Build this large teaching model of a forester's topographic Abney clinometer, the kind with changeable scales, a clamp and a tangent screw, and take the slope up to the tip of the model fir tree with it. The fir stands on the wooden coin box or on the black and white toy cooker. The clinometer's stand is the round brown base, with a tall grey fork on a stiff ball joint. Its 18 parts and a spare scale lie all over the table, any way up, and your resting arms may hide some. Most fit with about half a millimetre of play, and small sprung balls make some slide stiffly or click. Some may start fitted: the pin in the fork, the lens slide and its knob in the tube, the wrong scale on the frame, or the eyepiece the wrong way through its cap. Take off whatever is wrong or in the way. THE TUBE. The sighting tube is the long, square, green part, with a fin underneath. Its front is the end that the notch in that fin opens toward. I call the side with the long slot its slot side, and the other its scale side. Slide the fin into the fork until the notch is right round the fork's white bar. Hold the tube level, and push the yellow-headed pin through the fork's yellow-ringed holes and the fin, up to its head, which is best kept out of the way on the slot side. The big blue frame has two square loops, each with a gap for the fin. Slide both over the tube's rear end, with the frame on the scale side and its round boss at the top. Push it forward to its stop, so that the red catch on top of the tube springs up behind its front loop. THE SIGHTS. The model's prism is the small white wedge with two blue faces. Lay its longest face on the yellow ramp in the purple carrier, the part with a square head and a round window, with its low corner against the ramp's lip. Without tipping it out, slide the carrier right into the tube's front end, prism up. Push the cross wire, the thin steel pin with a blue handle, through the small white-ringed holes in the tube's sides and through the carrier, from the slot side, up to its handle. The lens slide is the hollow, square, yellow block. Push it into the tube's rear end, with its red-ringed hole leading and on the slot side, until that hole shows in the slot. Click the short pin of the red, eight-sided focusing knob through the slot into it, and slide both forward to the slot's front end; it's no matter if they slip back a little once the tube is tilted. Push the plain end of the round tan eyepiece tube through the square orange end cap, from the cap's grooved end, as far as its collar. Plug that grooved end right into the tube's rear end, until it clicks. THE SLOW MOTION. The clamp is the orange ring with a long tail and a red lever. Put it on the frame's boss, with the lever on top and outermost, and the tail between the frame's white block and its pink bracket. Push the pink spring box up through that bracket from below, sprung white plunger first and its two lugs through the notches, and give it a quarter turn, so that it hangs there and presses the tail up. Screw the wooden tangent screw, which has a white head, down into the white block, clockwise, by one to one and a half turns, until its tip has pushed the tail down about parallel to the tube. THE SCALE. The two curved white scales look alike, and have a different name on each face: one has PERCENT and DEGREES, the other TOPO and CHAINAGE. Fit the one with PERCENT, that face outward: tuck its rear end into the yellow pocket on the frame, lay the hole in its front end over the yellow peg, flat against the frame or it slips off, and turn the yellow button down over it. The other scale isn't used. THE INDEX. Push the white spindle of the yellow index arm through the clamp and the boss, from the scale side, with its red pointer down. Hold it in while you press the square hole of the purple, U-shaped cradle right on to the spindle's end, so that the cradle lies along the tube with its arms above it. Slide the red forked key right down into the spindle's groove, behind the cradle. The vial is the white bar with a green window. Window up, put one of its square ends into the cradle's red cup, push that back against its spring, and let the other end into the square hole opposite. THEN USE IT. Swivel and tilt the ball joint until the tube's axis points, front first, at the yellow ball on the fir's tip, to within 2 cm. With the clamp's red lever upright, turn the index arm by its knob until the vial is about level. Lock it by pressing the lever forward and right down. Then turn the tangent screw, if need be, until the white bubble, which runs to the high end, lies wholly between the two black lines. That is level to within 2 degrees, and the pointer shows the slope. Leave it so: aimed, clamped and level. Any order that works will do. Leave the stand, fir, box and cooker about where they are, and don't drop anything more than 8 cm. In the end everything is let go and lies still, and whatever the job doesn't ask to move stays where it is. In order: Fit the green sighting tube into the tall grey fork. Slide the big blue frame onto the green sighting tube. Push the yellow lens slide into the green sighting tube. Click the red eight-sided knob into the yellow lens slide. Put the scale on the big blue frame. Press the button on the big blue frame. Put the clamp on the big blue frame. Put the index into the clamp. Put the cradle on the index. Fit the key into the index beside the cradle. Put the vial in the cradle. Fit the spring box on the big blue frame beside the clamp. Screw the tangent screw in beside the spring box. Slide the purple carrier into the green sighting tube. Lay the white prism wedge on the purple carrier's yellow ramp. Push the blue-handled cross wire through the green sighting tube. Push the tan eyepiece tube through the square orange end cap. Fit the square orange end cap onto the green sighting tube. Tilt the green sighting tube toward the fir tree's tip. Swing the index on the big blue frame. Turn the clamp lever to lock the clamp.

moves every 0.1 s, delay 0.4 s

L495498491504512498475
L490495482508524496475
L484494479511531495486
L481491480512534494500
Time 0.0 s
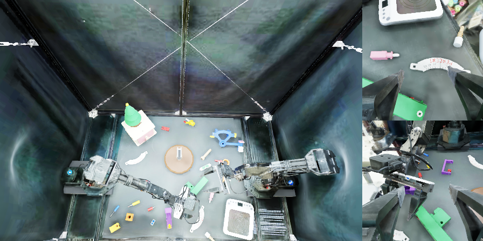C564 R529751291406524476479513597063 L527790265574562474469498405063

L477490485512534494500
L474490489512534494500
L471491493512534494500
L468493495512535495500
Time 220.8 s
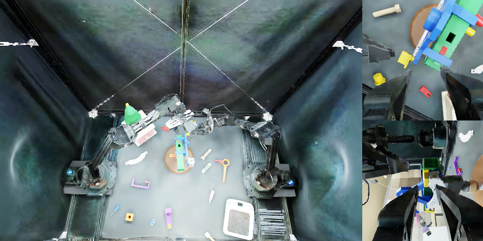C564 R519767362406497466499600496023 L506760360514594469419493442040

R490497500
R492496502
R494497502
R497497502
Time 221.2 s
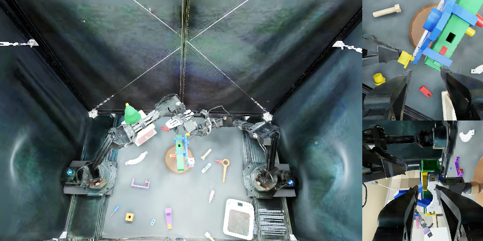C564 R516768361406497466499600496023 L506760360514594469419493442040

R498497503
R498496503
R498497503501501501494
R498497502501500500494
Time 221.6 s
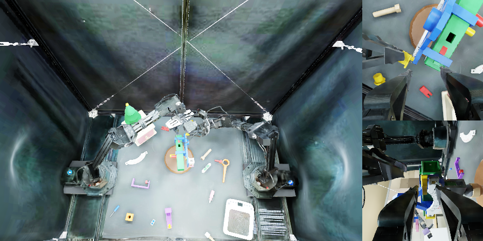C564 R515768360406497466499600496023 L506760360514594469419493442040

R499498501
R500498501
hold
hold
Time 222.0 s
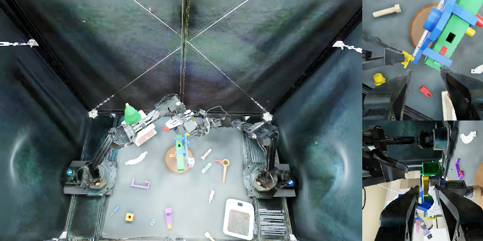C564 R514767361406497467498600496017 L506760360514594469419493442040

R500499500500500500490
R500499500500500500490
hold
hold
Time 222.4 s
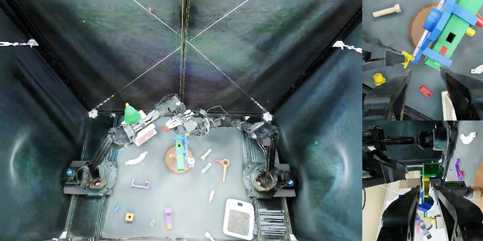C564 R514767361406498466499600497017 L506760360514594469419493442040

hold
hold
R501500500500500500494
R501499500500500500494
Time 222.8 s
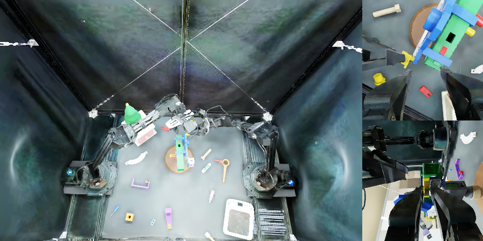C564 R514767361406498466499600497007 L506760360514594469419493442040

R500499500501500500495
hold
hold
hold
hold
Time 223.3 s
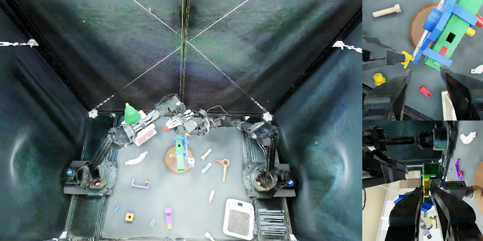C564 R514767361406498466499600497007 L506760360514594469419493442040

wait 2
R500500500492500500495
R499500500485500500495
R500501500479500500495
R500504501477501500495
R500504500476501499495
R500503500476501499495
R501505500475501499495
R501504500475500500495
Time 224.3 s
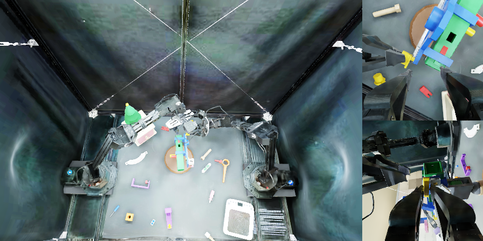C564 R514767361406493466501598478007 L506760360514594469419493442040

R500504499475500500495
R501504500475501500495
R501504499475501500495
R501503499476501499495
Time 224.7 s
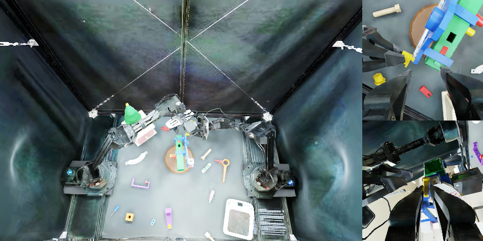C564 R514767361406487469503588453007 L506760360514594469419493442040

R501504500476501499495
R501503499476500500495
R501503499475501500495
R501504499475501499495
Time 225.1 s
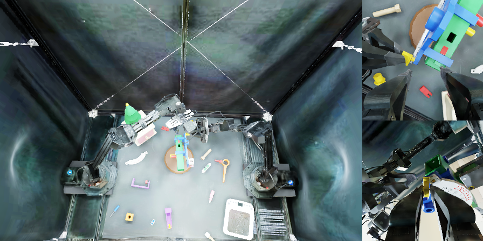C564 R514768360405481474505572431007 L506760360514594469419493442040

R501503500475501499495
R501503499476501500495
R501504499475501500495
R501503499475501500495
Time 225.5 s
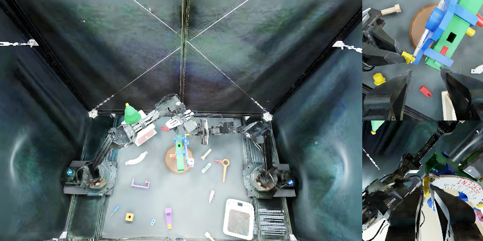C564 R514768360405477479507550414007 L506760360514594469419493442040

R501503499476500499495
R501503498476500499495
R501502498476501499495
R502502499476501499495
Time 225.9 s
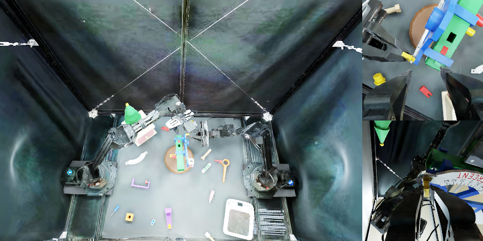C564 R514768359404474486507525403007 L506760360514594469419493442040

R502501499484501499495
R502502499492501500495
R502501499496500500495
R502500499496500500495
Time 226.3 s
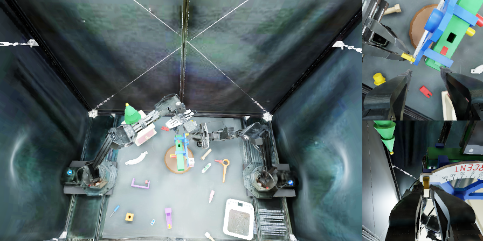C564 R514768359404473493508497400007 L506760360514594469419493442040

R502500499497500500495
R501500499497500500495
hold
hold
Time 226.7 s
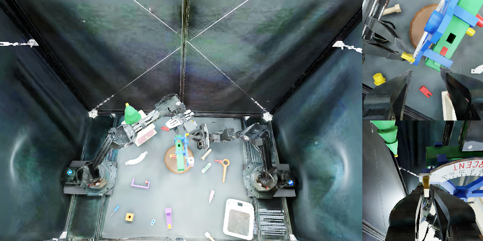C564 R514768359404473495507493400007 L506760360514594469419493442040

hold
hold
hold
hold
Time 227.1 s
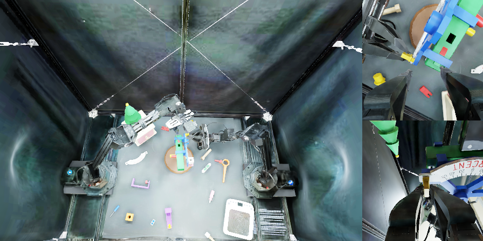C564 R514768359404473496507491401007 L506760360514594469419493442040

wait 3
R500500500500500500517
R500500499500500500517
R500500499500500500512
R500503501
R500503501
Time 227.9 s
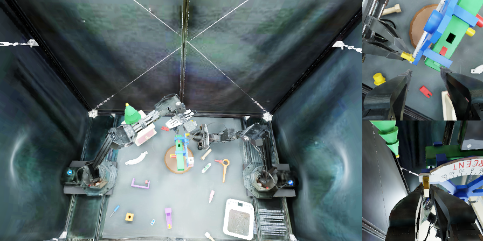C564 R514768359404473496507490401010 L506760360514594469419493442040

R500503501
R500502501
R510506501
R520509501501500499500
R526509503
R527508505501501499500
R518498502503501501500
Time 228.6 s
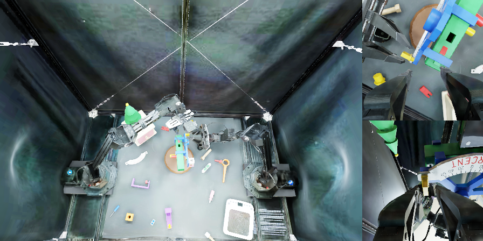C564 R515768358404473495508490401022 L506760360514594469419493442040

R509489501504501502500
R505472498507500505540
R504460497509500507540
R506448495512500509527
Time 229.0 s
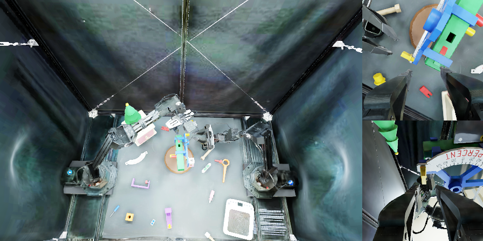C564 R523769359404473495507492401022 L506760360514594469419493442040

R508440493514500510507
R510438489515501510500
R512439487514501510500
R510452481513498507500
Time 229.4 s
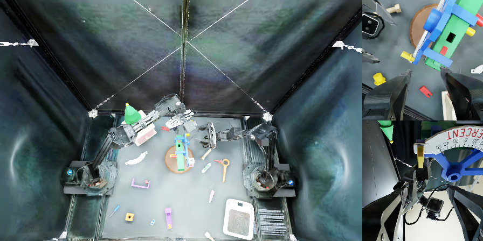C564 R524757357406466491508502400062 L506760360514594469419493442040

R507464477512495504500
R501485465510488498500
R496501456510484493500
R495513446511479489500
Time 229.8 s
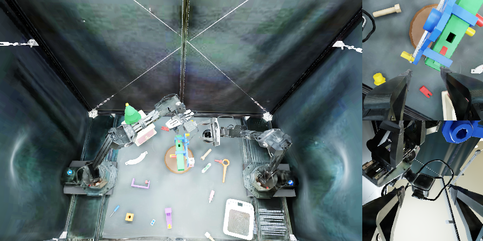C564 R527736352411457484508521402063 L506760360514594469419493442040

R496518439513476486500
R502523438516475485500
R507525439518475485500
R513528444520475485500
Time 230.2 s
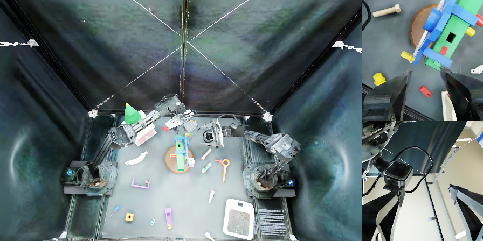C564 R528734337414466463526531409063 L506760360514594469419493442040

R518531447521475485500
R524535453523475485500
R528537459525476485500
R533539469527476485500
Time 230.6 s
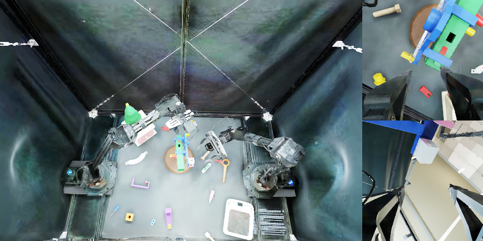C564 R531743315426491433559539430063 L506760360514594469419493442040

R535538477529477486500
R536538489531478487500
R537538496532478488500
R535535508533480490500
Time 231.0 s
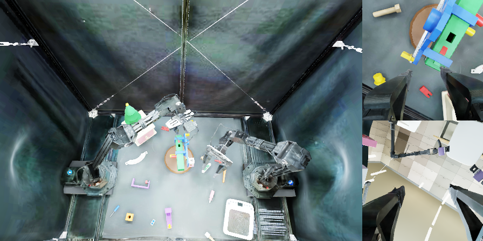C564 R542756298452526416584540464063 L506760360514594469419493442040

R533532516533481491500
R529526526534481493500
R526522533535482494500
R520515541536482496500
